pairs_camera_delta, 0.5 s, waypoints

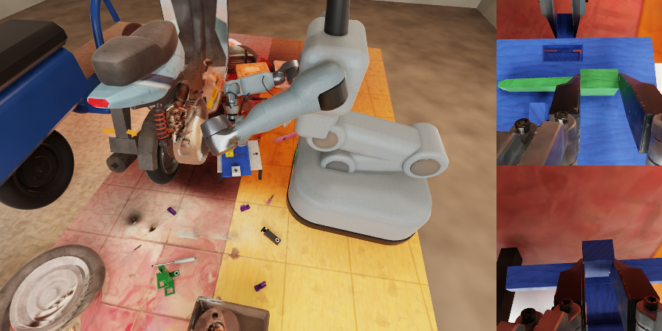R -89 -161 1520, 3 93 37, 100 -5 5, 18. L -52 -147 1420, -6 1 100, 100 -7 6, 25. Camera 1126, 0 -65 -76

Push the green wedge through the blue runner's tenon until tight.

R: position x=+0 y=+1 z=+2 rotation rx=+3.2 ry=+0.1 rz=+0.3 grip=-18 | L: rotation rx=+0.1 ry=+0.0 rz=+0.0 grip=-25
